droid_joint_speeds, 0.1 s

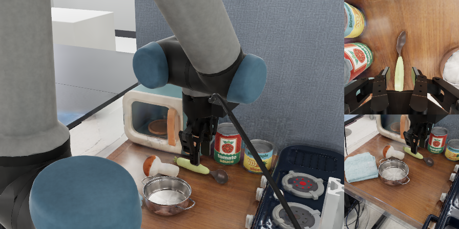R joints -197 -85 136 -145 -90 84, 420 13 58, 6 -2 -100, -98 19 -6, 39. Camera -267 -222 479, 83 37 -41, 41 -91 0

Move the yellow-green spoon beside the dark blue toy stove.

[0.00, 0.01, -0.02, 0.03, 0.03, 0.05, 0.54]
